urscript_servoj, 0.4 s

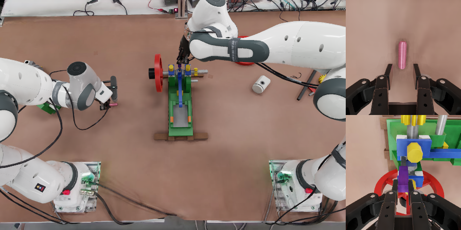R joints 29 30 17 -92 7 134 129, 509 18 214, 0 33 -94, -100 -1 0, 16. L joints -27 6 8 -157 -6 164 67, 374 397 37, 0 0 -100, -99 -14 0, 34. Camera -47 30 1042, 33 2 -94, -1 -100 -3
servoj([0.5039, 0.5251, 0.3043, -1.6062, 0.1161, 2.3410, 2.2530]) # right
rq_move(207) # right
servoj([-0.4785, 0.1064, 0.1368, -2.7485, -0.1011, 2.8634, 1.1763]) # left
rq_move(156) # left

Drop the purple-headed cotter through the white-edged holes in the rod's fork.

servoj([0.4991, 0.5275, 0.3092, -1.6228, 0.1251, 2.3611, 2.2470]) # right
rq_move(255) # right
rq_move(157) # left
